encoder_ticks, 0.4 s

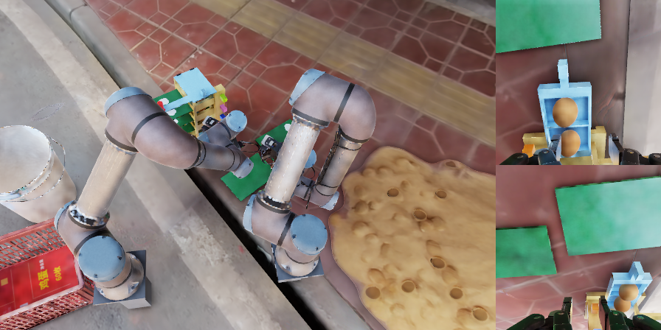R joints 55 -49 150 -216 -52 -51, 485 -273 296, 63 32 -71, -44 90 1, 32. L joints 35 -49 102 -145 -66 -78, 555 -74 282, 37 21 -91, -40 91 4, 56. Camera -335 -2 1546, 51 -13 -85, -14 -99 6
2678,1489,3755,-411,1454,1465,32,2443,1485,3209,403,1300,1165,56

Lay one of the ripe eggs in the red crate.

2677,1489,3755,-411,1454,1465,32,2433,1584,3174,316,1333,1131,56
